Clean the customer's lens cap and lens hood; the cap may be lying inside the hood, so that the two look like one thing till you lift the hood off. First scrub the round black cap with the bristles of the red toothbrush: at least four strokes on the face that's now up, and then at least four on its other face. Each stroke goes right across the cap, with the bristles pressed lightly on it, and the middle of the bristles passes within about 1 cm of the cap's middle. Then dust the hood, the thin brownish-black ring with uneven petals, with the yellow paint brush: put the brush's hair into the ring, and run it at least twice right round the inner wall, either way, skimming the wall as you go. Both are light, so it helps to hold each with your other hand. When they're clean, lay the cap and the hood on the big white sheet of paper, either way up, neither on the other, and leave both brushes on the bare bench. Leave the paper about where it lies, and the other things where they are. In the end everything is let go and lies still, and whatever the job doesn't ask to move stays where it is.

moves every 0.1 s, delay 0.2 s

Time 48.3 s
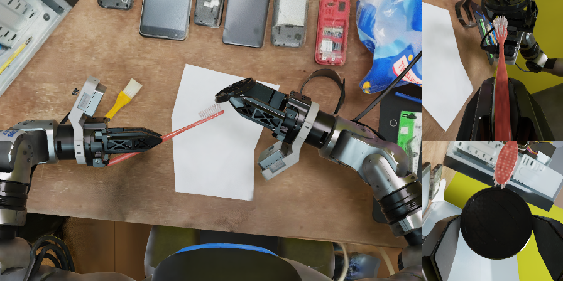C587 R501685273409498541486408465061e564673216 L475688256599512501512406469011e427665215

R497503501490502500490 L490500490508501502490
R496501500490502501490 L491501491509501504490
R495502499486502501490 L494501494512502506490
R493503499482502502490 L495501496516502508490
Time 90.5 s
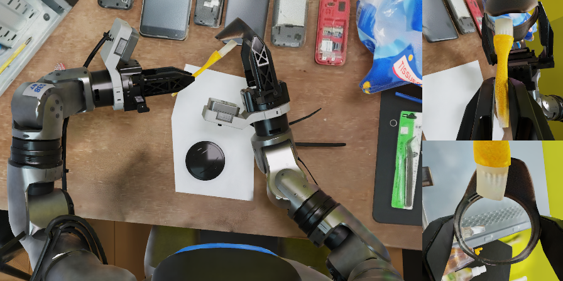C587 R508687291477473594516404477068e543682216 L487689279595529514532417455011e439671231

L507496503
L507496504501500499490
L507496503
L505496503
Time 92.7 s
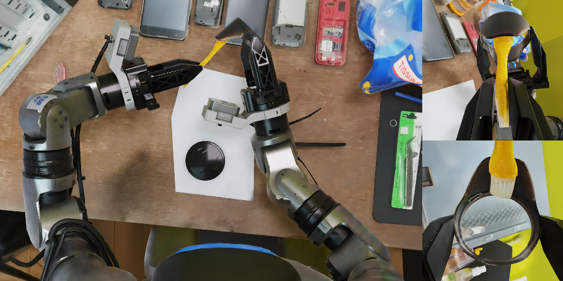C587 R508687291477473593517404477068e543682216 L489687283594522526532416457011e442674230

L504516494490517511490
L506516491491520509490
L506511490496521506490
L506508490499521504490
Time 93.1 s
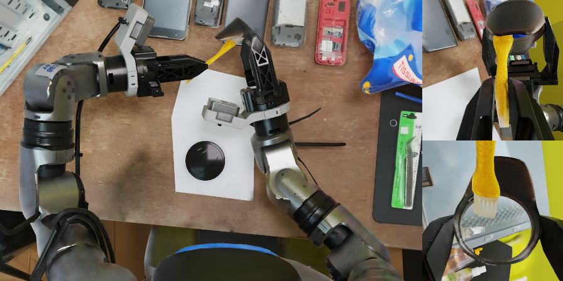C587 R508687291477473593517404477068e543682216 L492689282594534505532415458011e443668238

L504503491503516501490
L502499494505511498490
L499492496507503493490
L497486498508498489490
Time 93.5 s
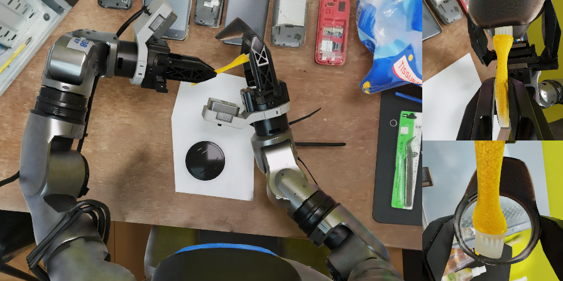C587 R508687291477473593516404476068e543682216 L495689280593535487524417450010e444663243

L495483501508491486490
L493482505508486486490
L491486509505481488490
L490488511504478490490
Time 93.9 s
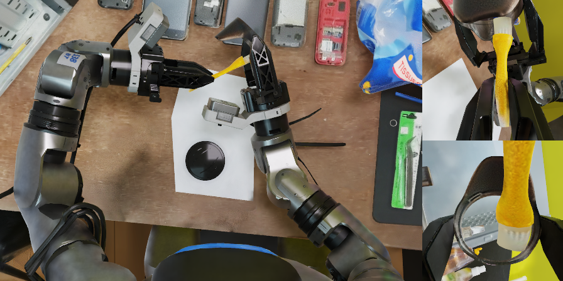C587 R508687291477473593517404476068e543682216 L493687278597523495517418446010e442667238

L490494512501477494490
L490497511499478497490
L492501510496484502490
L494505507494491506490
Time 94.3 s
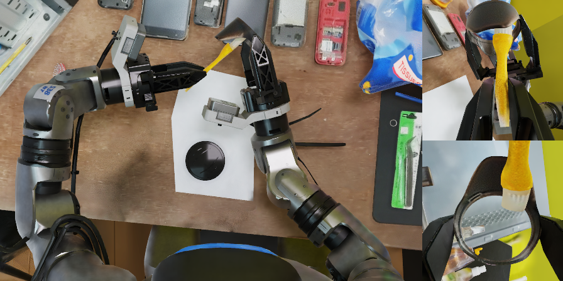C587 R508687291477473593517404477068e543682216 L490686281596516521524417451010e440673230

L497510503492500509490
L499514502490505511490
L502516499490512512490
L503518494489516512490
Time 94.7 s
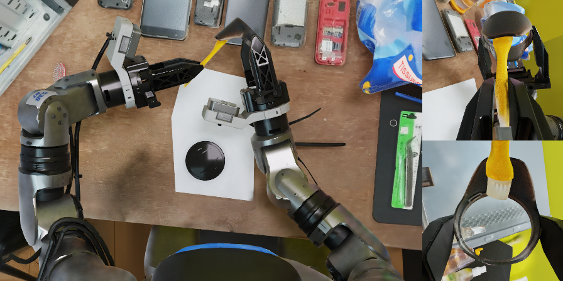C587 R508688291477473594517404477068e543682216 L490687283594525523533416457010e441672231

L504515492492520509490
L506513490494521507490
L505508491499519504490
L505503491502517501490
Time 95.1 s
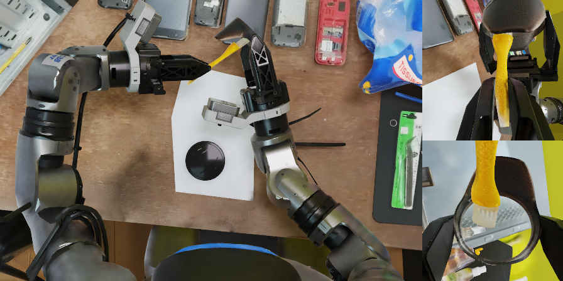C587 R508687291477473594517404477068e543682216 L493689282594535498531416456010e443665240

L503497493505511496490
L500492496507505493490
L497487498508497489490
L495483501508492487490
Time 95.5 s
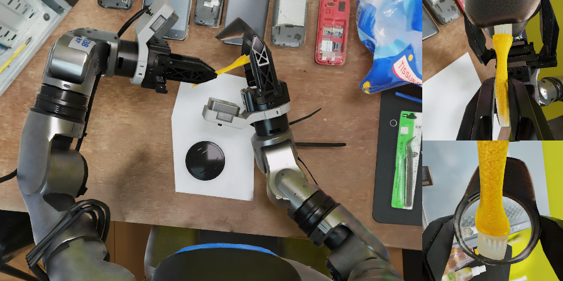C587 R508687291477473594516404476068e543682216 L495689279593533486522417448010e444663243

L493483505508485486490
L491485509506481487490
L490489510503478490490
L489491513502477493490
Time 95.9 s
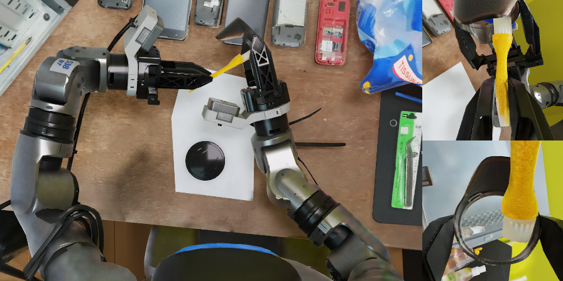C587 R508687291477473593517404476068e543682216 L493686278598520501517417446010e440668236

L491495511500480497490
L493499510498484501490
L495500507498490502490
L496503504497495503490
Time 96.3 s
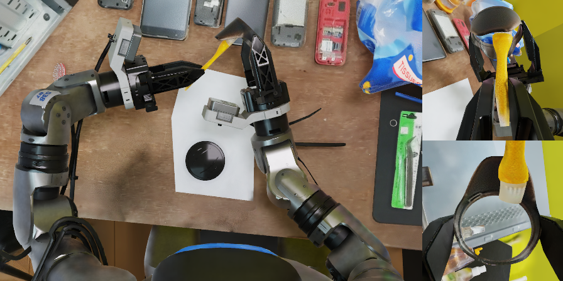C587 R508687291477473594517404477068e543682216 L490686281596516524527416452010e439673228

L496505503496498504490
L497507503495499506490
L497508503495500506490
L497508502496500505490
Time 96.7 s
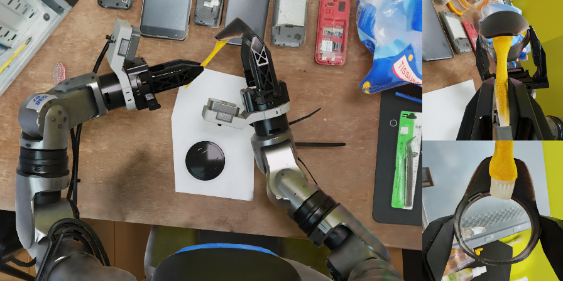C587 R508688291477473594517404477068e543682216 L490687282594521526531415456010e440673228

L497508501496502505490
L498508500496503505490
L498509499496504505490
L499509498495505505490
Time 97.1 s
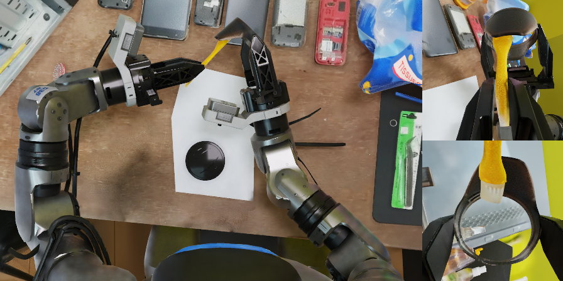C587 R508687291477473593517404477068e543682216 L490688283594527522534415459010e440672231

L499509499495505505490
L498508499495504505490
L499507498496505504490
L500506497497507504490
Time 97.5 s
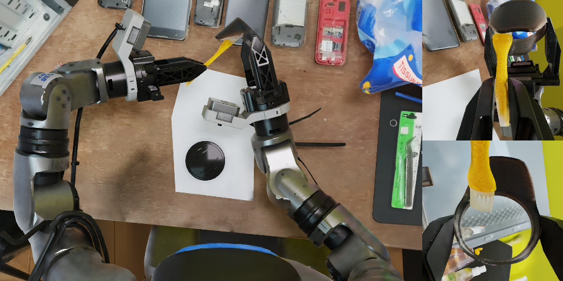C587 R508687291477473594517404477068e543682216 L491690282594532515535415460010e440669235

L501506497497509504490
L500507497497509504490
L499507498497508504490
L498506499498504503490
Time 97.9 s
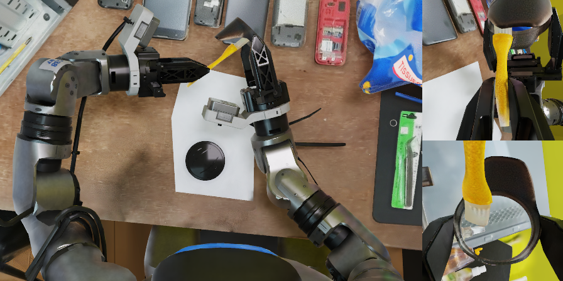C587 R508687291477473594517404477068e543682216 L492690281594535503533415459010e441666238

L497505500
L497503500
L497503501
L497503501
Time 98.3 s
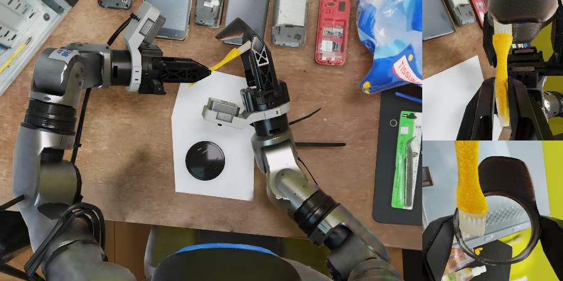C587 R508687291477473594517404477068e543682216 L492691281593536499532415459010e442664241

L497503501
L498502501
L498502501
L499501500
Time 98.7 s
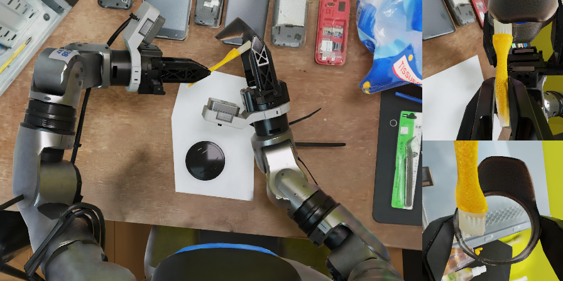C587 R508688291477473594516404477068e543682216 L492691281593536499533415459010e441665240

L499501500
hold
L495497497502499498490
L491494494505498495490
L490490493507498493490
L494487495507499492490
L495486495506501492490
L493489493504501494490
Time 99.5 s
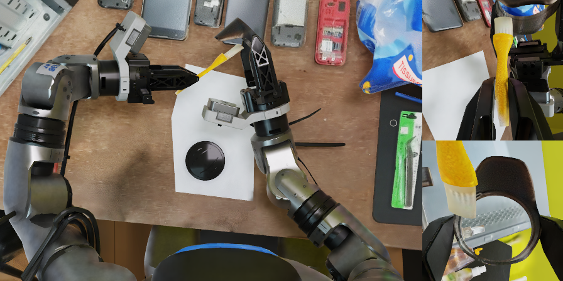C587 R508687291477473593517404476068e543682216 L487692279594534504533416456010e438666235

L490491491503501495490
L490491490503501495490
L490491491503501495490
L490491491503501495490
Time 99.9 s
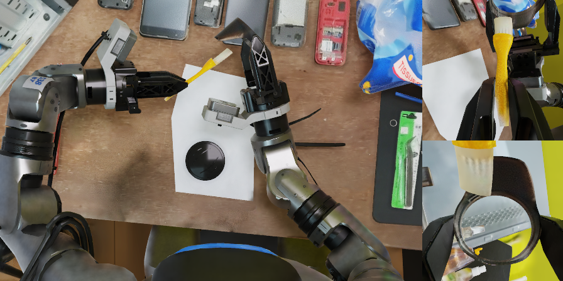C587 R508687291477473593517404477068e543682216 L483691276595532506531417454010e435666232

L495491495502501495490
R500501498496499502490 L494494495504500498490
R499503496493498505490 L492497495505499500490
R499503495491498507490 L490498495506498501490
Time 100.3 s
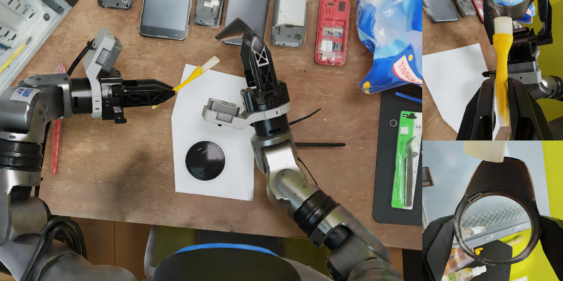C587 R508688291477474594517404478068e543682216 L479690274595530506530417452010e432665228

R497506493488496509490 L491499497508498503490
R497508491484495511490 L491500498509497505490
R496509490482495513490 L491501499510497506490
R495507490482495514490 L491501500511496506490
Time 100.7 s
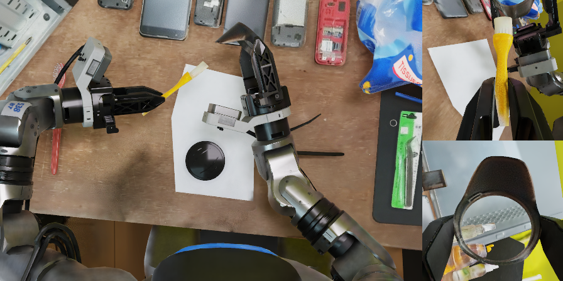C587 R508690289476486596526404493068e545682213 L475692271592536511537423448010e430665223

R495507490482495513490 L490501501512496507490
R496507490482495513490 L490502501512496508490
R496508489482495513490 L490502501512497508490
R496508489482495514490 L490503500511497508490
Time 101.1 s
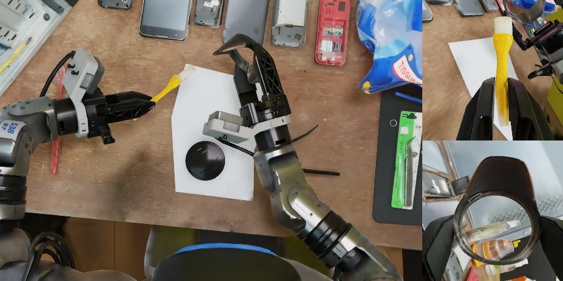C587 R506693285471504596539409516068e547682208 L471695271587544521547433442010e428664217

R496508489481495514490 L489503501511496508490
R496508489481495514490 L489503501512496508490
R497508489481495513490 L489503501512496508490
R498509489481495513490 L488502501512496509490
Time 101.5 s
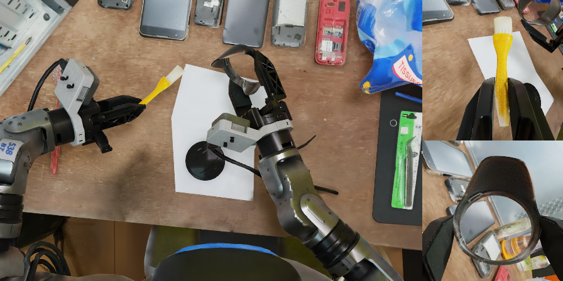C587 R505696282464520591551423538068e548682206 L467698270581551530557446438010e426664212

R498509488481496513490 L488502501512496509490
R497509488481496513490 L489503500512496509490
R497509488481496513490 L489503501511497508490
R497509488481495513490 L489503500511497508490
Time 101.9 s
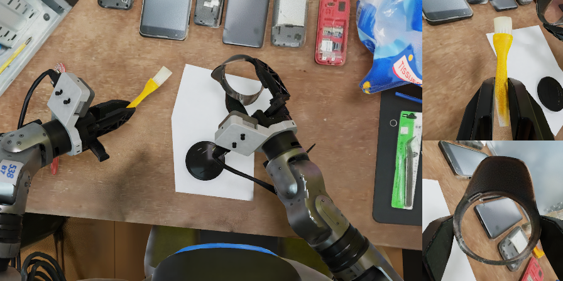C587 R504700278455535582558441556068e550681204 L462700269572557541567461436010e426664206

R497509487481495514490 L489504500511496508490
R497509487481496514490 L489504499511496508490
R497509487480496513490 L490504500511497508490
R497509487480496513490 L490505499510497508490
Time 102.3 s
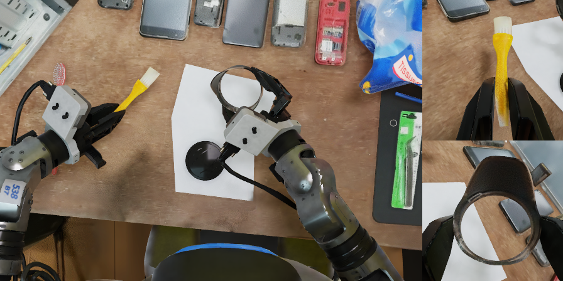C587 R503703274445544571562465570068e550681204 L458703268563559550573476436010e427664201

R496510488481496513490 L490506498510497508490
R496511489482496513490 L489508498509497508490
R498510492487497509490 L492506498507498506490
R499511494492498506490 L494509497504498504490
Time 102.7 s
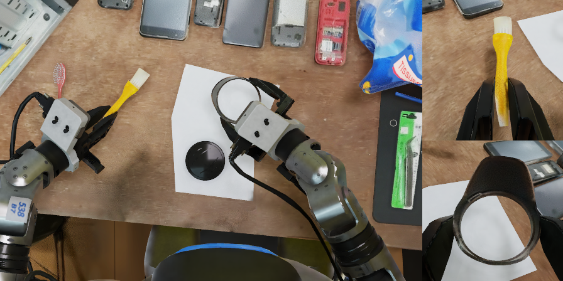C587 R502706270435550557561490578068e550681204 L455705268555559559577491437010e428665197

R499513496495499504490 L496513494
R499515497497499503490 L496516493501500501490
R499515497497499503490 L495517492501500501490
R498515497497499503490 L496517492501500501490
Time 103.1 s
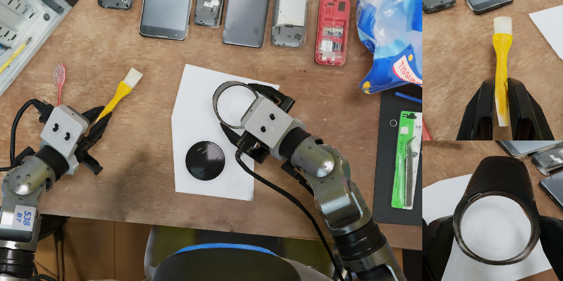C587 R502710269432552552560499580068e550681204 L452709268551558564579497439010e430667195

R498514498498500503490 L499515493
R499513499 L501514495
R499508499 L502510496
R499504499 L502507495
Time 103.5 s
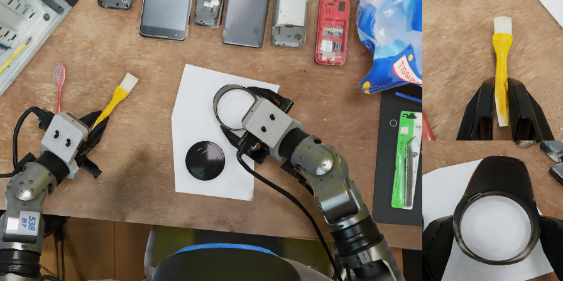C587 R502715268431552551560501580068e550681205 L450714267549558565580500440010e431669194

R498501500499500501515 L503504495499501499526
R499500499499500501515 L503502496499501499526
R499501499499500501512 L503502496499501499519
R499501498 L503502496
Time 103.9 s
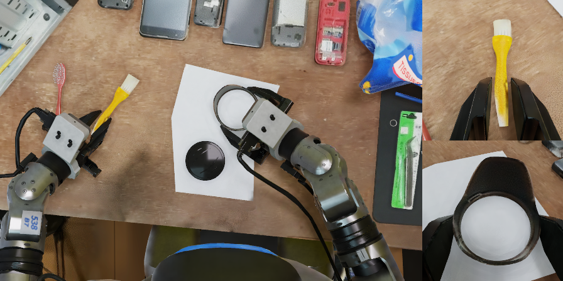C587 R502716268431551551560501580080e549681205 L450715267549558565580500440032e432670195

R499501498 L503501496
L502501496
L502501497
R500488500 L501488498
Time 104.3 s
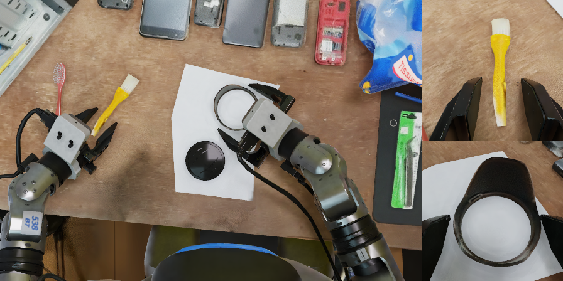C587 R502716268430551550560502580081e549681205 L451715266549558564580499439035e432669194

R500476500 L501476499
R500467500 L500466501
R501465500 L500463504
R506462492502501502500 L496460495504499498500
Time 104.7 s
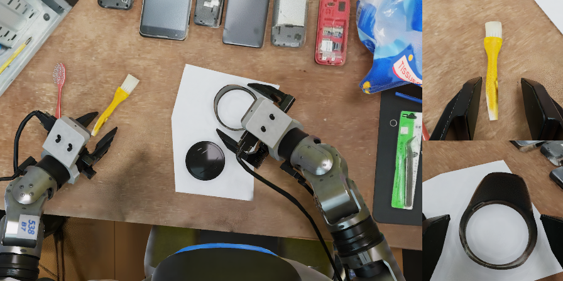C587 R501710268430551550560502580081e550681204 L451710265551559563578499438035e430666192

R510458485504501505500 L493456487506499496500
R514459476506500507500 L490456479509499494500
R515461473507500508500 L489456476512500493500
R510474482506500506500 L492470486510500496500
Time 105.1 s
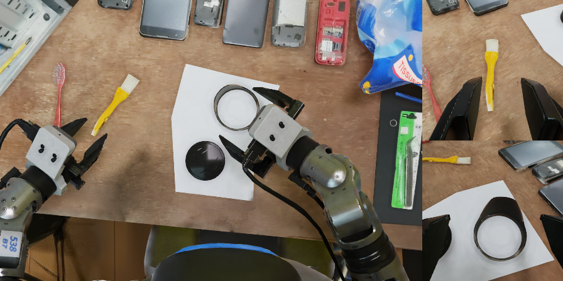C587 R504698262428547552560504580081e552680200 L449697259552556565579497439035e429659186

R504484495505499503500 L495483497507500499500
R501493501503499501500 L499492503503500500500
R501497501 L499496502
L498498501
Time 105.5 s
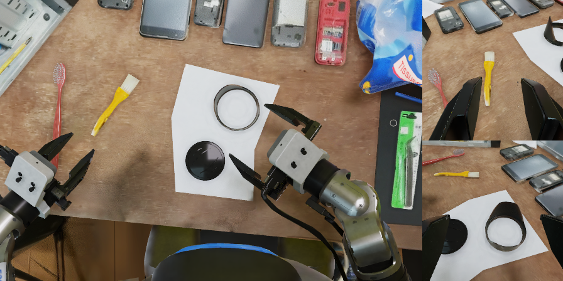C587 R506692258426540554560503580081e554677193 L448690255554548569579500439035e431656179

L498499500
L498499500
hold
hold
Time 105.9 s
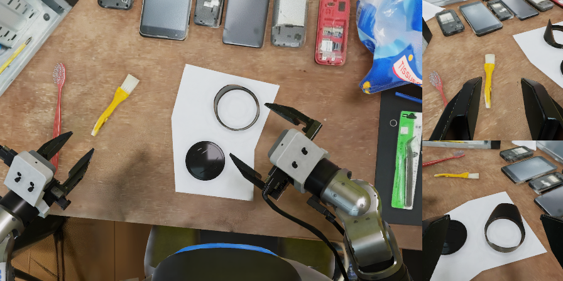C587 R506691258426540554560503580081e554677193 L447690256554548570579500439035e431656179

hold
hold
hold
hold
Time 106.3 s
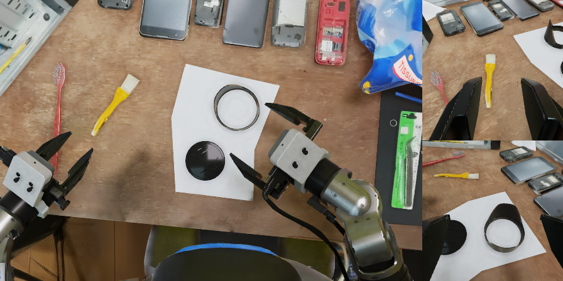C587 R507691258426540554560503580081e554677193 L447690255554547570579500439035e431656179

hold
hold
hold
hold
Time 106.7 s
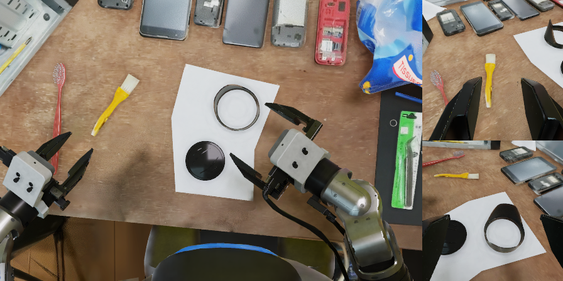C587 R507691258426540554560503580081e554677193 L447690255554548570579499439035e431656179

hold
hold
hold
hold
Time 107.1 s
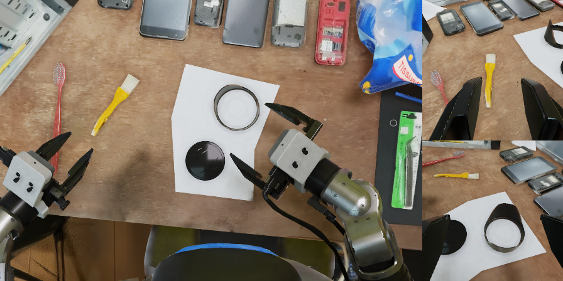C587 R507691258426540554560503580081e555677193 L447690255554548570579499439035e431656179

done
